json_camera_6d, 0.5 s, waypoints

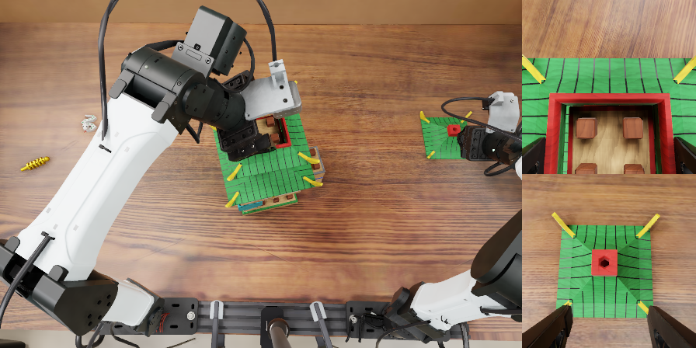R 455 -78 817, 2 -25 97, 100 0 -2, 46. L 4 -78 622, 53 13 84, 22 93 -28, 76. Camera 837, -1 -36 -93
{"right": {"position": [0.455, -0.078, 0.817], "rotation": [-0.003, -0.968, -0.249, 1.000, 0.001, -0.016], "gripper": 0.046}, "left": {"position": [0.004, -0.078, 0.622], "rotation": [0.817, -0.338, -0.468, 0.224, 0.933, -0.282], "gripper": 0.076}}

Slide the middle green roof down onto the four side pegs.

{"right": {"position": [0.455, -0.079, 0.817], "rotation": [-0.001, -0.969, -0.246, 1.000, 0.002, -0.013], "gripper": 0.047}, "left": {"position": [0.002, -0.075, 0.634], "rotation": [0.772, -0.400, -0.494, 0.238, 0.903, -0.359], "gripper": 0.035}}
